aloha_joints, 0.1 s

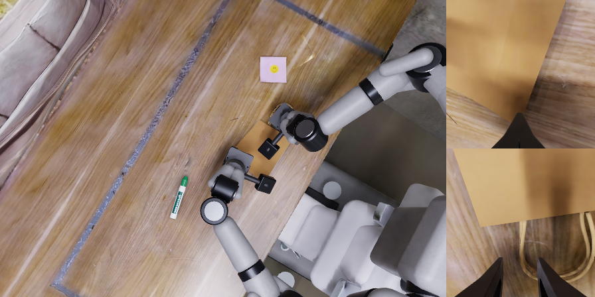R joints -55 36 -78 -105 3 73 -50, 379 -135 38, -5 -14 -99, 98 -20 -2, 25. L joints -25 25 -30 -91 -52 -57 -74, 453 28 48, 2 -32 -95, -8 94 -32, 0. Camera 435 149 1375, 6 -10 -99, -87 -50 0
[-0.435, 0.439, -0.517, -1.591, -0.914, -0.992, -1.289, 0.00, -0.963, 0.627, -1.370, -1.839, 0.049, 1.274, -0.873, 0.28]

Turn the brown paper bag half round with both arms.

[-0.447, 0.390, -0.517, -1.535, -0.946, -1.008, -1.278, 0.00, -0.956, 0.638, -1.368, -1.850, 0.048, 1.276, -0.849, 0.28]
